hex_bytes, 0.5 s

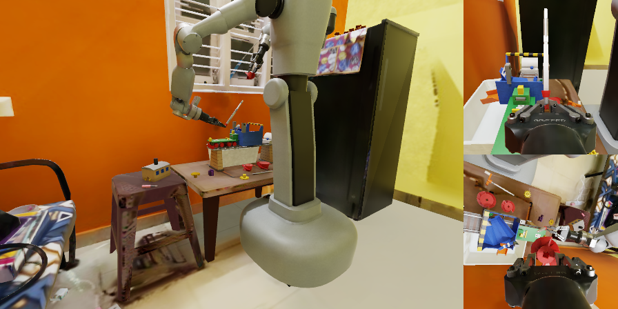R 120 -165 1449, -44 87 -23, -59 -46 -66, 36. L -44 159 1329, 79 42 45, 50 -3 -86, 10. Camera 450, 0 25 97, 100 -1 0

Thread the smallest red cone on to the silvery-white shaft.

78B83E78E8DA86B7E2FFF93B78C87B7ED8E8812FFF
